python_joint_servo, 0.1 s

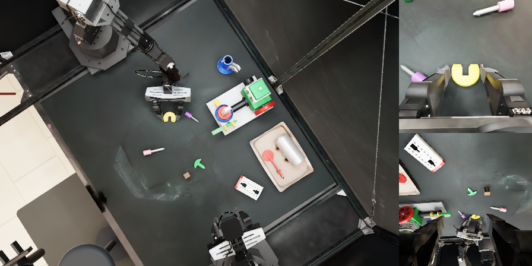R joints -4 -52 52 -7 55 8, 43 -246 195, 11 56 -82, -99 17 -2, 58. L joints 29 12 47 -72 38 -51, 53 107 11, -38 -52 -76, -82 57 1, 44. Camera 92 -31 1059, 2 3 -100, 84 -55 0
right.servo_j([-0.062, -0.904, 0.915, -0.124, 0.961, 0.132])
right.gripper.move(0.058)
left.servo_j([0.513, 0.209, 0.818, -1.252, 0.665, -0.896])
left.gripper.move(0.044)

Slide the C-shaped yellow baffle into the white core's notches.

right.gripper.move(0.057)
left.servo_j([0.512, 0.155, 0.809, -1.175, 0.681, -0.993])
left.gripper.move(0.000)
